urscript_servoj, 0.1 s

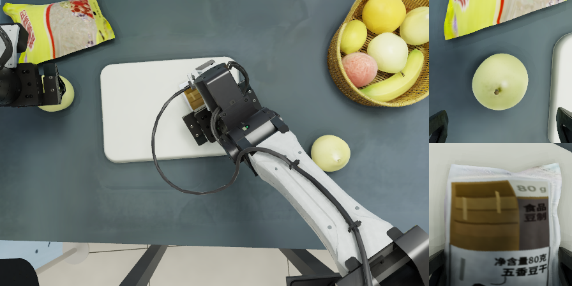R joints 30 116 76 -25 1 2, 404 -2 31, 37 19 -91, 46 -89 0, 97. L joints 14 122 109 -67 3 13, 444 330 115, 19 0 -98, 0 -100 1, 98. Camera 270 20 703, 9 -2 -100, -7 -100 2
servoj([0.5189, 2.0170, 1.3293, -0.4448, 0.0147, 0.0372]) # right
rq_move(2) # right
servoj([0.2409, 2.1259, 1.9018, -1.1619, 0.0506, 0.2307]) # left
rq_move(1) # left

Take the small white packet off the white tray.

servoj([0.5192, 2.0263, 1.3390, -0.4645, 0.0165, 0.0367]) # right
rq_move(16) # right
rq_move(0) # left
